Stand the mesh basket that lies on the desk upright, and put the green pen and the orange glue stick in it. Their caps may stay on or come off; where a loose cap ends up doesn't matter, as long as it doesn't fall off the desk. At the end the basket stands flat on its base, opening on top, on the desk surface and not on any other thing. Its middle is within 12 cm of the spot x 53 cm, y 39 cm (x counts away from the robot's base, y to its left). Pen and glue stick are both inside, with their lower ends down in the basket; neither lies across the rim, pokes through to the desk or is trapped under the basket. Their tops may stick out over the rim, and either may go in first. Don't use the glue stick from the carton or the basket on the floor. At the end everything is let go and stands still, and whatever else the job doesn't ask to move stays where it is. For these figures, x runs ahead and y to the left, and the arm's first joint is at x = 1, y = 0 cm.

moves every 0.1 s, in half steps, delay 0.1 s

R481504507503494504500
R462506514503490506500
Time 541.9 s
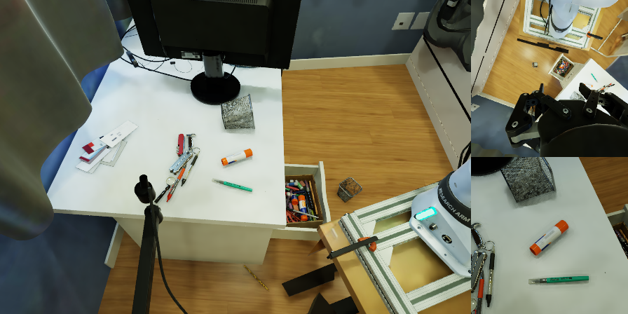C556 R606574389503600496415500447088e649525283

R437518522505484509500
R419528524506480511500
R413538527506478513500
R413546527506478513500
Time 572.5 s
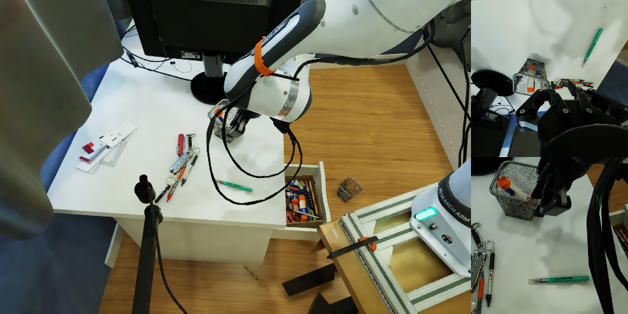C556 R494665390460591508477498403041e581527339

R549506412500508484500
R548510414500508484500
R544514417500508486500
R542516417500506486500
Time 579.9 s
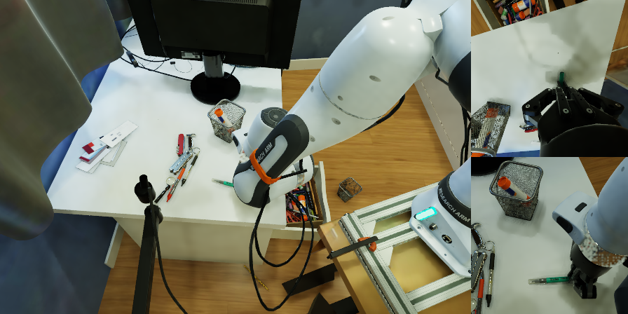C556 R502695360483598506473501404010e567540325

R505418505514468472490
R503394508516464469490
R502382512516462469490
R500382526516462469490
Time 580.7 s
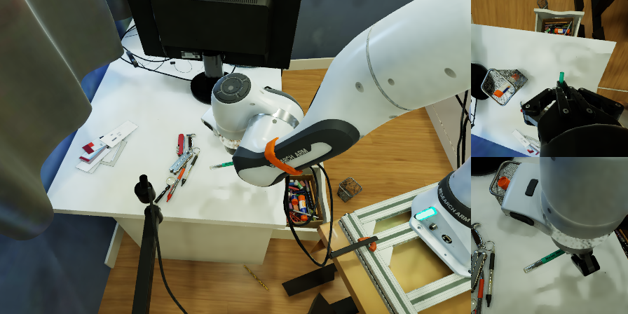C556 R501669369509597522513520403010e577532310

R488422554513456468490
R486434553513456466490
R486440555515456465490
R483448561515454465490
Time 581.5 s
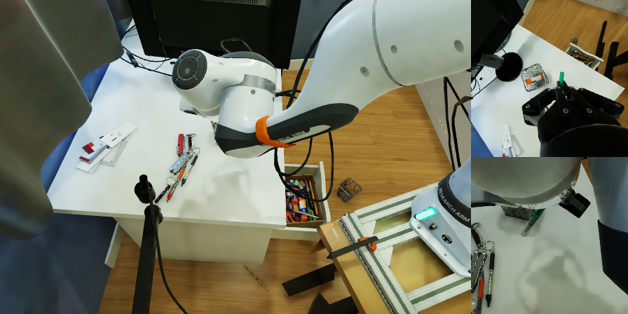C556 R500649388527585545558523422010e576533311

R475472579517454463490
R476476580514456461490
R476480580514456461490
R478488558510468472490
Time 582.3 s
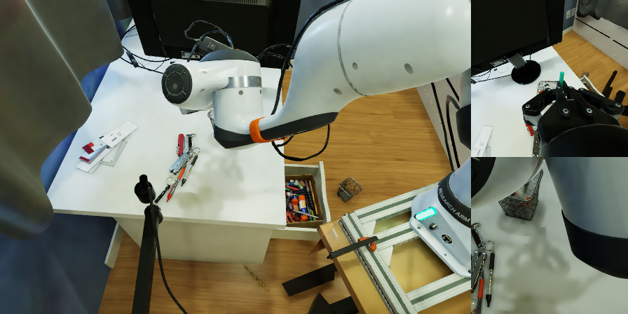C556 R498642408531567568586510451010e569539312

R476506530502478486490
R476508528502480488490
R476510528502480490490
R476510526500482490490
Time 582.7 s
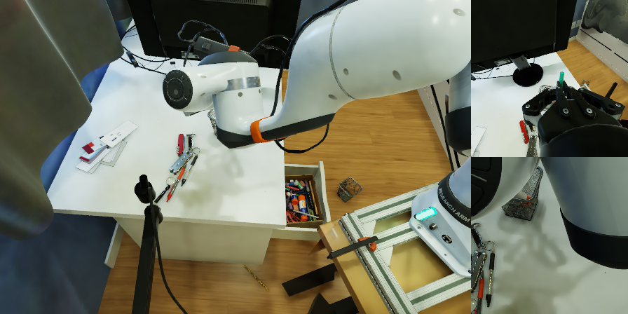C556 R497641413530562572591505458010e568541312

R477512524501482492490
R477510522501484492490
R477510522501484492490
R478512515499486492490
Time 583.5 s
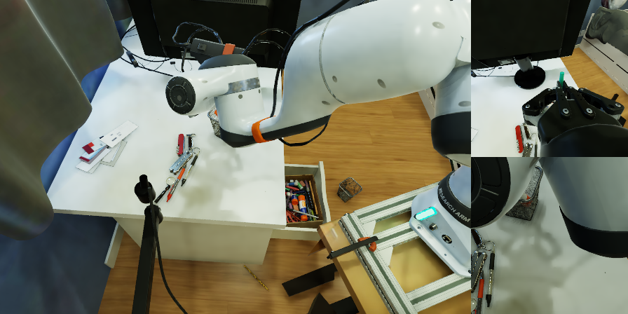C556 R496641418529557577594500465010e566543313

R482510501496492499490
R482510501496492501490
R482512501496492501490
R482512501496494501490
R484512500496494501490
R484512500496494501490
R484512500496494501490
R484512500496494501490
R484512500496494501490
R486512500496494499490
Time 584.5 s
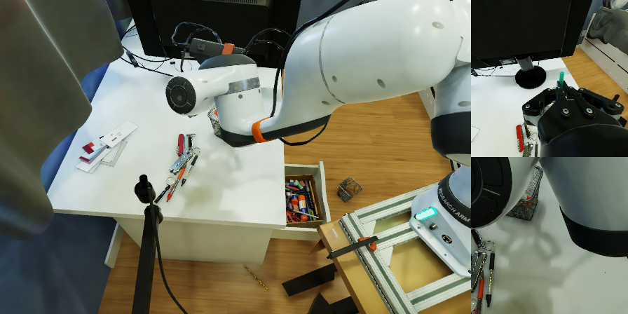C556 R495641418527557577594500466010e566544313

R490510500
R493508497
R495506495
R495506495
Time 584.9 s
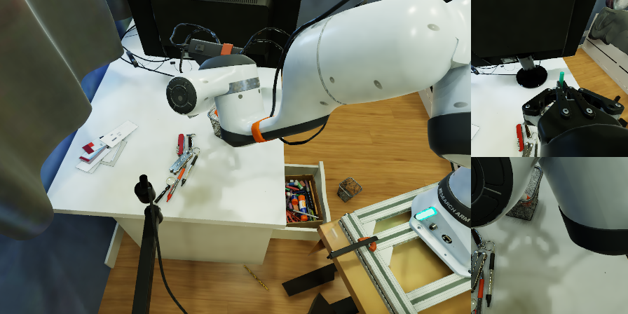C556 R494641419526558577595499468010e566544313

R495506495
R495506495
R495506495
R495506495
R497504494
R497502496
R500502498
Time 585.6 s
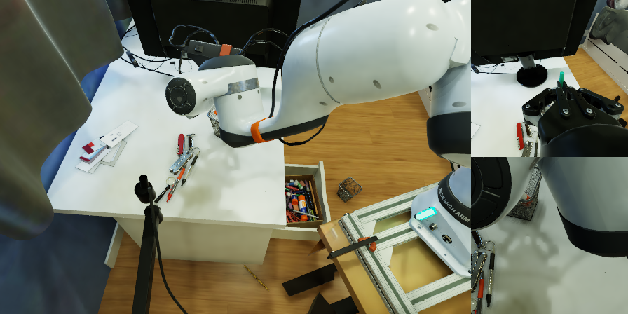C556 R494642418526558577595499469010e565544313

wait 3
R501520496498504500490
R501540496498508500490
R501566494500512500490
R503586495500516502490
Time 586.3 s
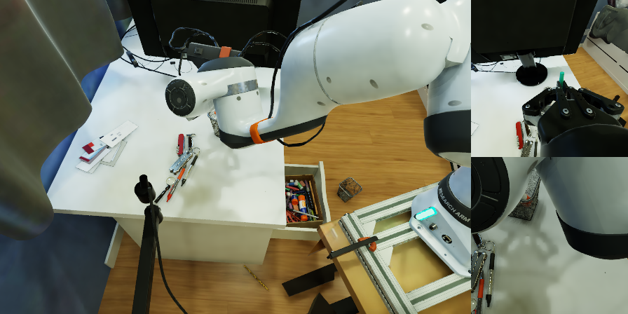C556 R493645418526559576595498468010e564546314

R503596495502518502490
R503598495504520501490
R502588498504516501490
R500578498504514501490
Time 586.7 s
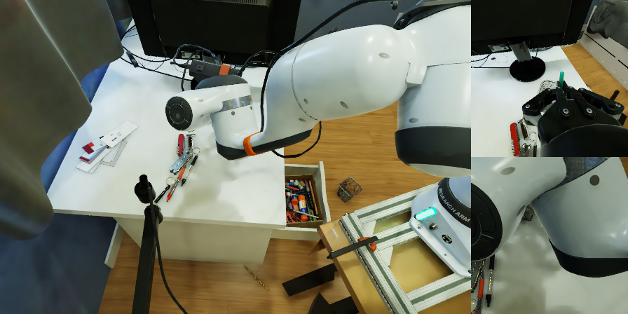C556 R494659417530560574593498464010e560553316

R500564500504510501490
R500552500502510502490
R500536498502508502490
R502522498502508502490
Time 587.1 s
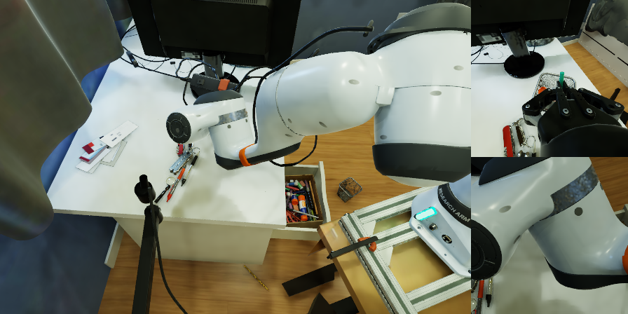C556 R494669417532559574592498462010e556560317

R502510498503508504515
R503504495503508504515
R505502495503508504515
R505502495500506502506
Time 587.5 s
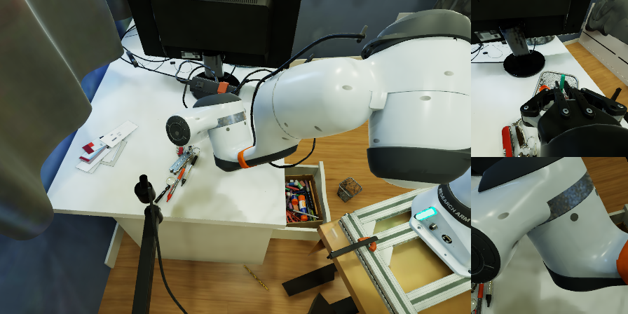C556 R493670418532559574592498462022e555562318

R507502495500506502500
R507502495500506502500
R507502495500506502500
R507502495500506502500
R507502495500506502500
R507502495502506502500
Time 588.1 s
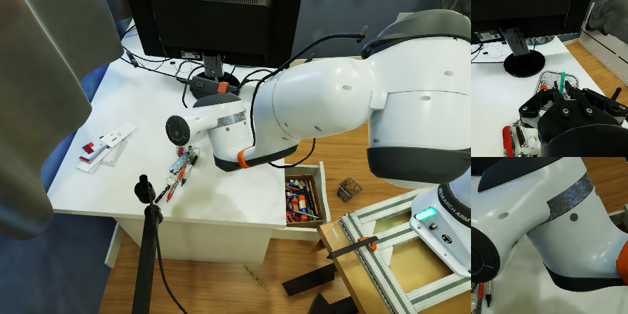C556 R493670418532559574592498461025e555562318

R508502497
R504480489
R504460483
R497434468502502500516
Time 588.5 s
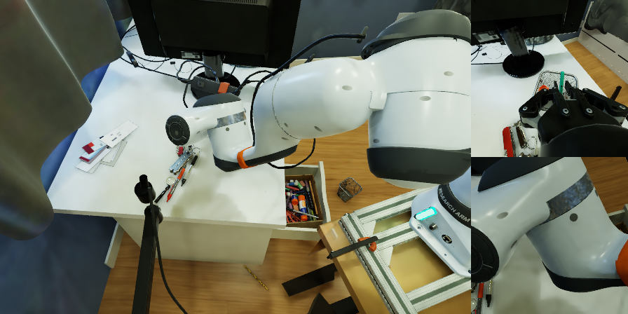C556 R493670417533559574592499460025e556561318

R491410455500502500516
R487398443500502500540
R485396438500500498540
R484404436501498496539
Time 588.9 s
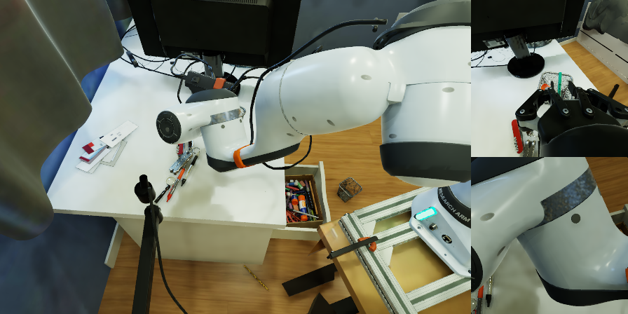C556 R490661412533560573591501458044e558557316

R485416438501498496532
R493440456501498496523
R501462478501496496513
R507478495501496494500
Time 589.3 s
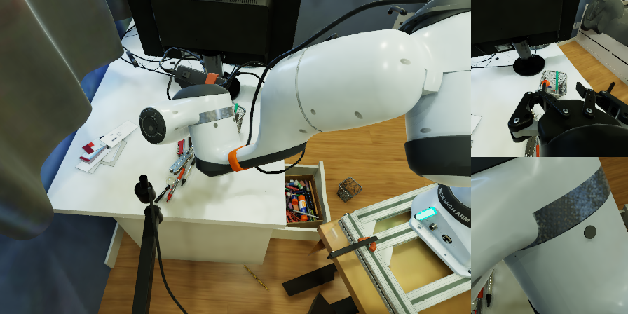C556 R487652403533560573591501458076e561552313

R510486502501498494500
R511486504503498493500
R509486505501498496500
R509488505501496496500
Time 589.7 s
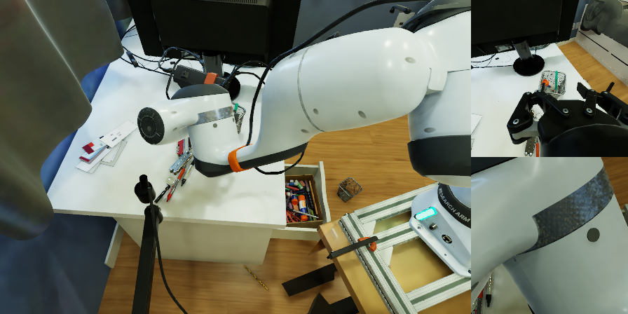C556 R487650402534560573591501458080e561551313

R507488503501496496500
R507488503501496496500
R507488503501496496500
R507488503501496496500
R507488503501496496500
R507488503
R508490501
R508492501
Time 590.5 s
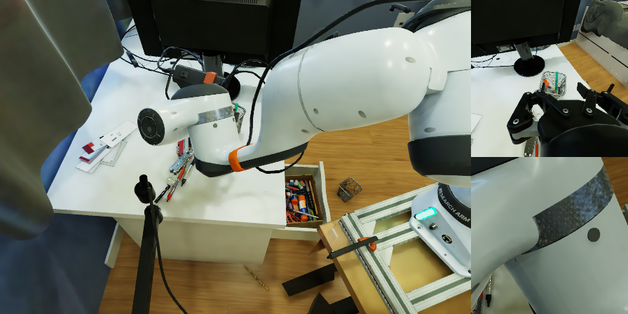C556 R487650402533559574591500459080e561551313

R508494499
R508498497
R508498497
R508500497
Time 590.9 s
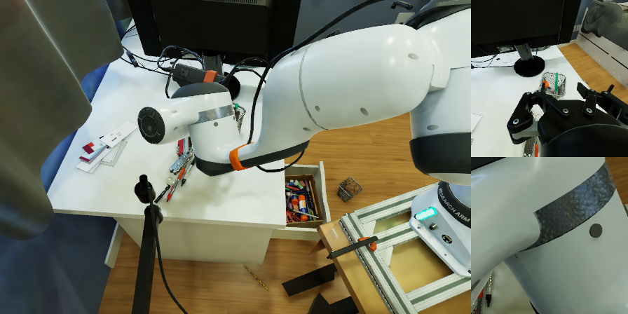C556 R487649403533559574591499459080e562551313

R506500497
R506498497
R506498497
R506498497
R506498497
R506500497
R506500497
R503500495
R501500496
R501500496
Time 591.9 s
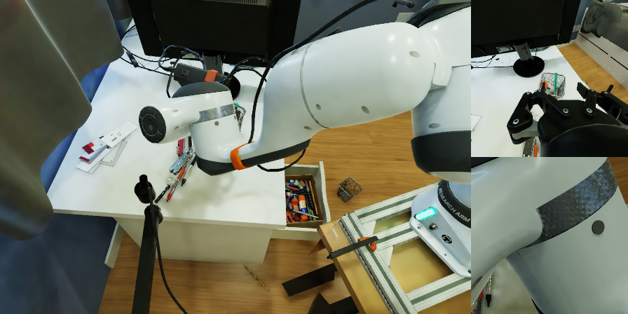C556 R488649403534559574591499459080e562550313

R501500496
R501500496
R501500496
R501500496
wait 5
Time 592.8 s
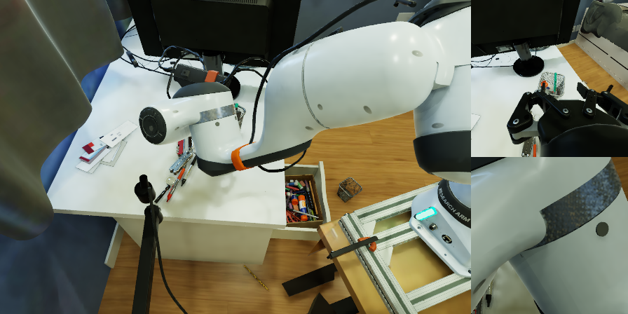C556 R488649402534559574591499459080e562550313

hold
hold
hold
hold
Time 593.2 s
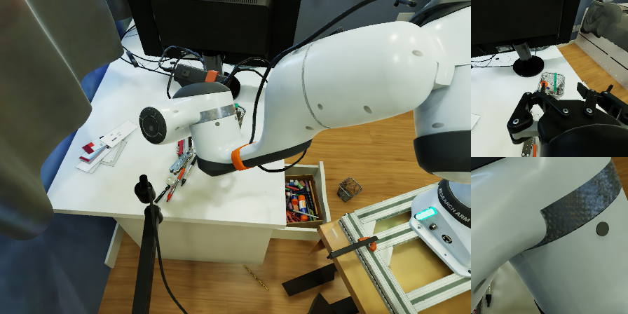C556 R488649402534559573591499459080e562550313

done
